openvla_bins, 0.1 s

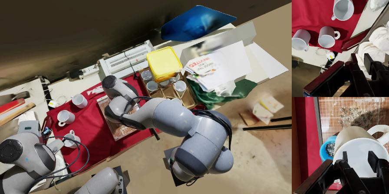R -146 48 1056, 4 34 94, -89 45 -12, 42. L -504 202 823, -29 12 95, -63 72 -28, 20. Camera 1200, 0 -35 -94

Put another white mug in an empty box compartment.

149 123 129 128 133 145 236 131 114 143 124 134 134 58
